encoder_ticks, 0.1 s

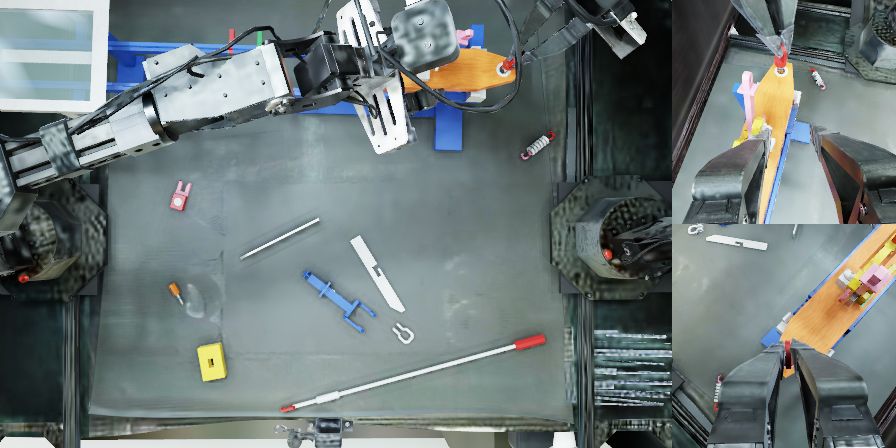R joints -70 -3 10 42 99 -111, 219 -232 254, -46 53 -71, 74 67 2, 3. L joints 18 19 -24 -3 41 3, 186 -120 285, 21 -76 -62, -96 -26 0, 30. Camera 10 -13 839, 2 0 -100, 0 -100 0
1255,2017,2157,2530,3169,789,3,2255,2264,1779,2018,2518,2084,30

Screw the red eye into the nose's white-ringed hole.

1255,2016,2160,2526,3166,787,0,2255,2264,1779,2018,2518,2084,30
